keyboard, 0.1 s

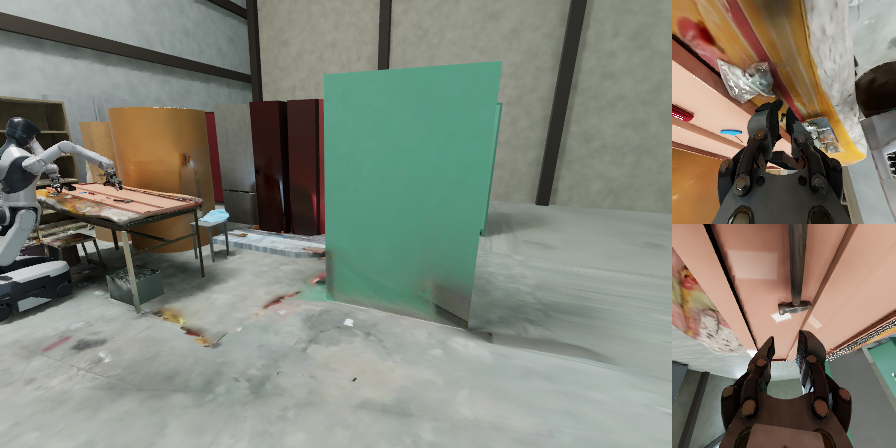R -2068 521 3010, 32 95 -3, 38 -10 92, 31. L -2806 578 3196, -2 98 18, -88 7 -47, 4. Camera 657, 0 28 96, 100 0 0

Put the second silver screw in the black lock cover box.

L> a7 r5 w12 j1 x4
